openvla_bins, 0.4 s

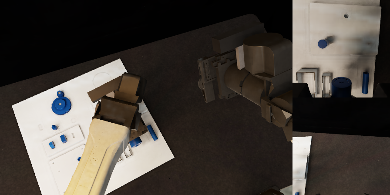R 167 -42 597, -30 -38 87, 91 -38 15, 73. L -39 109 684, -6 15 99, 88 -46 13, 30. Camera 756, 1 -37 -93

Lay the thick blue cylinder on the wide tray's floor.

128 128 128 128 128 128 252 99 137 120 116 130 126 0
